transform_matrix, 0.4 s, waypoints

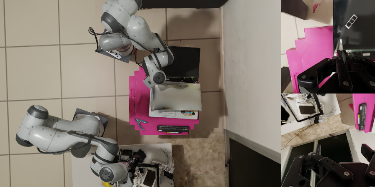R 345 -362 393, 47 2 -88, 0 100 2, 87. L 269 188 97, -4 12 -99, 96 27 0, 7. Camera 183 36 2012, 2 0 -100, 94 33 2
right matrix: -0.884 -0.001 0.467 0.345 0.007 1.000 0.015 -0.362 -0.467 0.017 -0.884 0.393; gripper: 0.087
left matrix: -0.265 0.964 -0.036 0.269 0.957 0.267 0.116 0.188 0.121 -0.003 -0.993 0.097; gripper: 0.007

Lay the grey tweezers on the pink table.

left matrix: -0.403 0.914 0.041 0.201 0.910 0.397 0.118 0.081 0.092 0.085 -0.992 0.091; gripper: 0.000
